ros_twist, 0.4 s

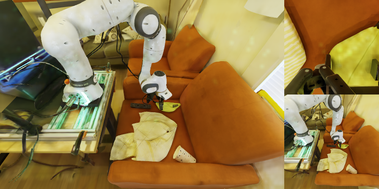R 456 126 31, 13 -3 -99, 15 99 -1, 57. Camera 317 -475 826, -3 68 -73, 100 1 -3

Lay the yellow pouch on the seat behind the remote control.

twist: {linear: {x: 0.001, y: 0.000, z: -0.001}, angular: {x: 0.01, y: 0.00, z: -0.01}}
gripper: {position: 0.030}
